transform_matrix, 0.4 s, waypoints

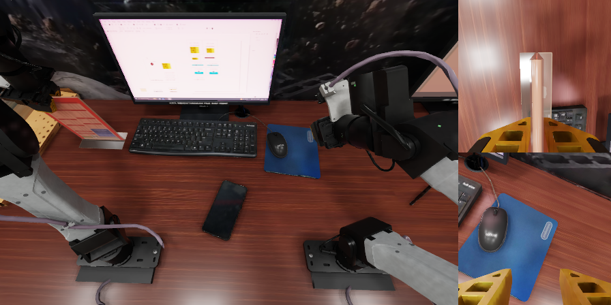R 256 -227 211, 76 3 -66, 26 -93 27, 35. L 304 472 226, 19 18 -97, 98 -6 18, 4. Camera -99 -3 580, 59 3 -81, 2 -100 -2
right matrix: 0.600 0.264 0.755 0.256 0.376 -0.926 0.025 -0.227 0.706 0.269 -0.655 0.211; gripper: 0.035
left matrix: 0.027 0.982 0.187 0.304 0.981 -0.062 0.184 0.472 0.192 0.178 -0.965 0.226; gripper: 0.004

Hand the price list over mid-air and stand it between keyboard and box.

right matrix: 0.827 -0.200 0.525 0.250 -0.093 -0.970 -0.223 -0.351 0.555 0.136 -0.821 0.159; gripper: 0.036
left matrix: -0.014 1.000 -0.012 0.333 0.977 0.016 0.213 0.533 0.213 -0.009 -0.977 0.186; gripper: 0.000
